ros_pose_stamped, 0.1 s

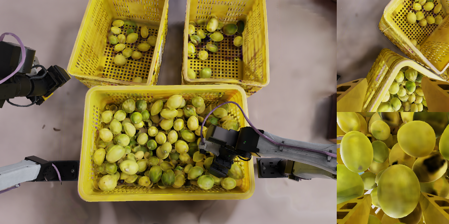R 17 -179 248, -44 25 -86, 76 -40 -51, 62. L 279 361 423, 34 -13 -93, 53 -79 30, 69. Camera 43 10 1070, 22 -1 -98, -1 -100 1
right_pose: {position: {x: 0.0167, y: -0.1786, z: 0.2484}, orientation: {x: -0.827, y: -0.496, z: 0.130, w: 0.230}}
right_gripper: {position: 0.0620}
left_pose: {position: {x: 0.2786, y: 0.3607, z: 0.4229}, orientation: {x: 0.936, y: 0.299, z: 0.142, w: 0.117}}
left_gripper: {position: 0.0689}

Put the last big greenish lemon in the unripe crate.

right_pose: {position: {x: 0.0148, y: -0.1757, z: 0.2393}, orientation: {x: -0.828, y: -0.493, z: 0.134, w: 0.229}}
right_gripper: {position: 0.0631}
left_pose: {position: {x: 0.2784, y: 0.3606, z: 0.4228}, orientation: {x: 0.936, y: 0.299, z: 0.142, w: 0.117}}
left_gripper: {position: 0.0691}
